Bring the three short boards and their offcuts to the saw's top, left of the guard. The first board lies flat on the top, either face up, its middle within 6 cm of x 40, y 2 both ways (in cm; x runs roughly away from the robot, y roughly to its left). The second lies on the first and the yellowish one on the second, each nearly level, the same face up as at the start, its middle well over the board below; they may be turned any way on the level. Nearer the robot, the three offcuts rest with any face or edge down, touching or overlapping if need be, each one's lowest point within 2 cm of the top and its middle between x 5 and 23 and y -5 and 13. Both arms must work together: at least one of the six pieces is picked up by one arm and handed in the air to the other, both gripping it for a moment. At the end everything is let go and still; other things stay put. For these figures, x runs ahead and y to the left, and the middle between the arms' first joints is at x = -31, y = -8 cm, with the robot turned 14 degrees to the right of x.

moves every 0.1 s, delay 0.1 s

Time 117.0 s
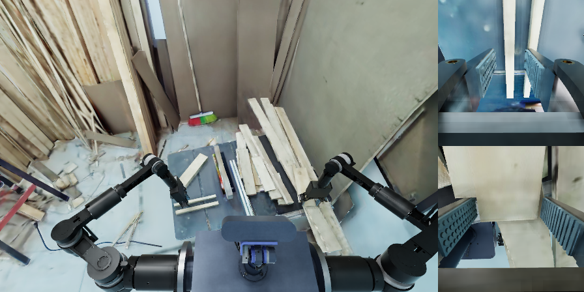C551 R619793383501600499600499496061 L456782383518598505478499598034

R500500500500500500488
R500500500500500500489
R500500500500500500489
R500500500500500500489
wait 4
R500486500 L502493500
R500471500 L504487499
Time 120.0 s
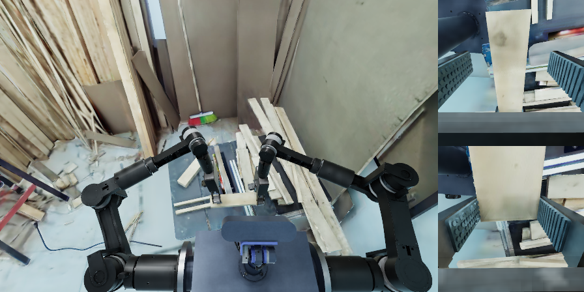C551 R543755375500600500495500600060 L499740372517598500495501600081

hold
hold
L500510499
L499520498500499500500
L499527497
L499530497500499500500
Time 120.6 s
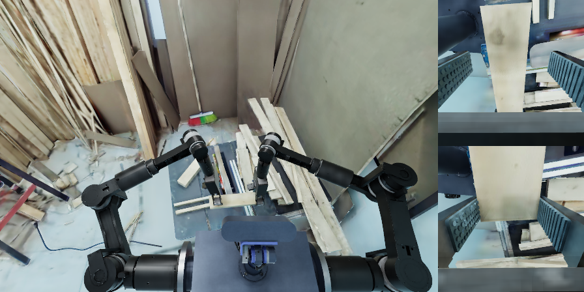C551 R543755375500600500494500600060 L499746372518598501494500600081

L499524497500499500496
L500518498
L500509500500500500467
L500502500500500500468
L500500500500500500479
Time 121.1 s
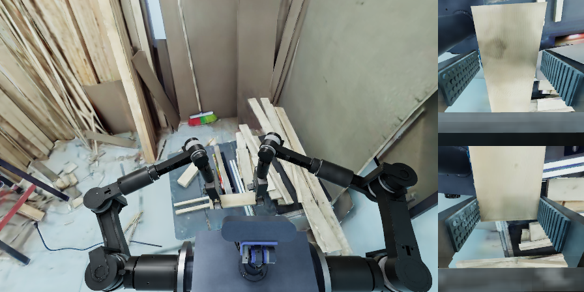C551 R543755375500600500495500600060 L499754371518598501493500600060

L500500500500500500488
L500500500500500500489
L500500500500500500489
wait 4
R500500500500500500522
R500501500500500500522
R500500500500501500519
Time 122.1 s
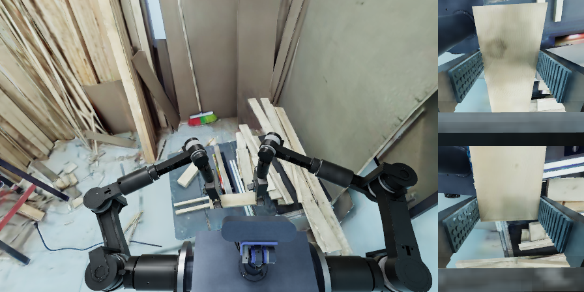C551 R543755375500600500494500600075 L499754371518598501493500600060

R500500500500501500506
hold
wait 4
R508491500 L490500509500494500490
R516482500 L479500518500489500490
R529483503500508500500 L467500530500482500490
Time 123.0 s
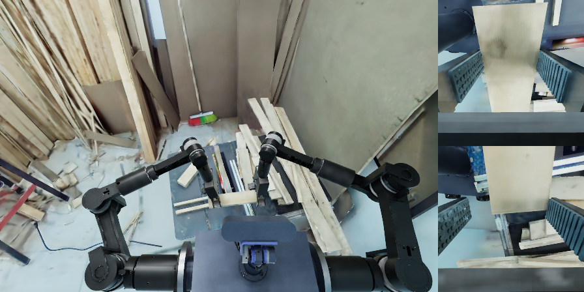C551 R546752375500600500495500600080 L495754375518598503485500599060

R540488506500517500500 L458500537500476500490
R540499507500521500493 L454500540501474500490
R535508508500523500493 L453500541500474500490
R532510507500523500490 L454501541500475500490
R532511507500523500500 L454501541500475501490
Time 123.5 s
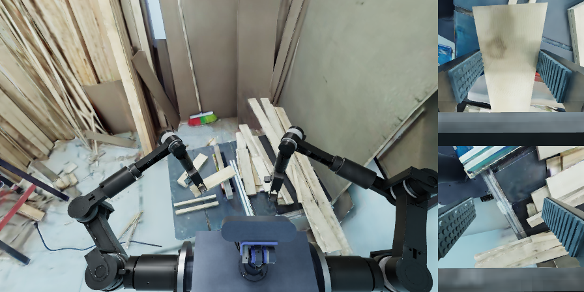C551 R565751379500600500533500594071 L471754395515598511441500581060

R531511507500523500494 L457507542500477500490
R531510507500524500495 L459513545500479500490
R531510507500523500493 L468523545500484500490
R532510506500523500500 L475531545500488500490
R532511506500524500493 L485539541500493500490
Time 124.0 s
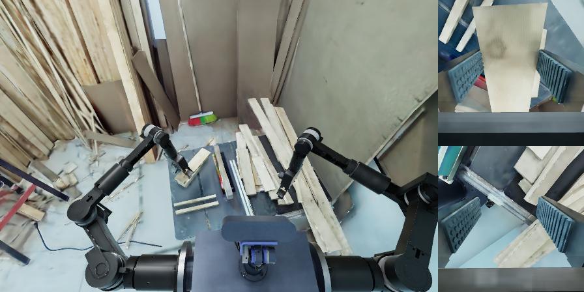C551 R581757383500600500571500570060 L450763419510598515416500555060

R531511507500523500495 L491543539500497500490
R531512507500523500493 L496545529
R530513506500523500500 L499545518
R531515506500524500493 L500539510
R530516506500524500495 L500533504
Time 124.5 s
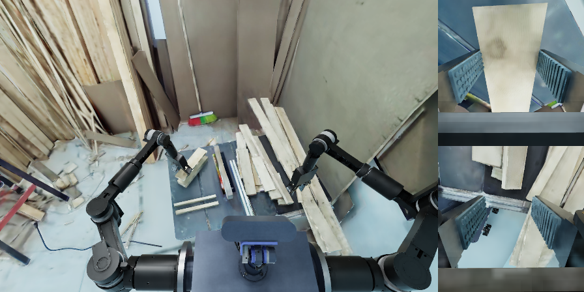C551 R597763387500600500595500531050 L447786432510598515415500553060

R527519505500522500493 L500522502
R524520504500521500500 L500512500
R517517502499516500500 L500509500
R511513501500511500500 L500508500
R505506501500506500500 L500504500
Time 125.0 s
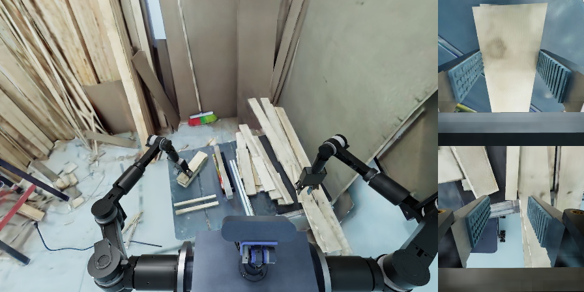C551 R608772389500600500600500497042 L447794433510598515415500553060

R502501500
hold
hold
hold
R498514501500499501500 L500500500500500500519
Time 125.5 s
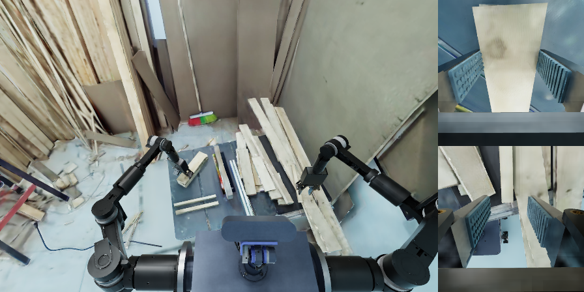C551 R609773390500600500600500495042 L447794433510598515415500553060

R497528502 L500500500500500500519
R498534501500499500496 L500500500500500500517
R498533501 L500500500500500500506
R499527500500499500494 L500490500
R499519499 L500480500
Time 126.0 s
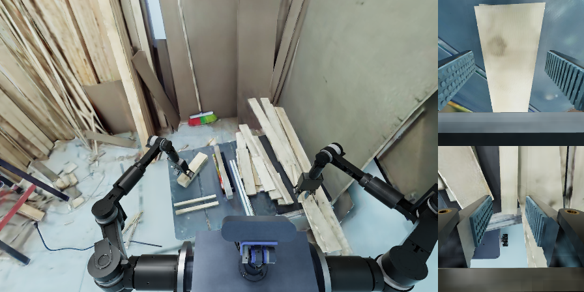C551 R608788390500600500600500497037 L447794432510598515415500553076

R500509500500500500472 L500470500
R500503500500500500474 L500463500
R500500500500500500485 L500464500
R500500500500500500491 L500468500
R500500500500500500491 L500482500
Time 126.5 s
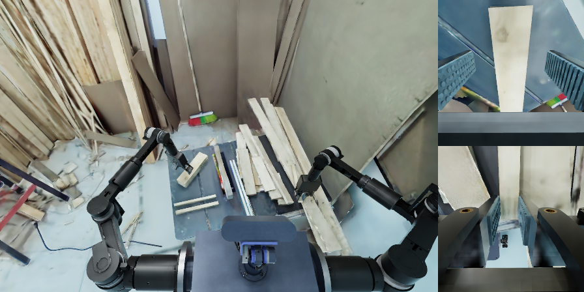C551 R608790390500600500600500497019 L447776432510598515415500553076

R500500500500500500491 L501495500
hold
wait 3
R500486500 L504491495500503500500
R500472500 L508483491500505500500
R494458499500492500490 L514473485500509500500
